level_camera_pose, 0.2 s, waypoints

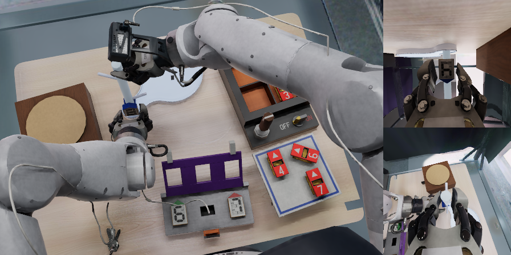R -160 787 399, -87 49 -1, -1 -1 100, 22. L -151 976 372, -10 64 76, -99 -1 -11, 47. Camera 1029, 0 95 32, 100 0 0
R460697350413549499499499600022 L462744343490564576401499489047

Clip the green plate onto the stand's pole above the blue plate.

R460697350413550499498500600000 L463743341490565576401499489047
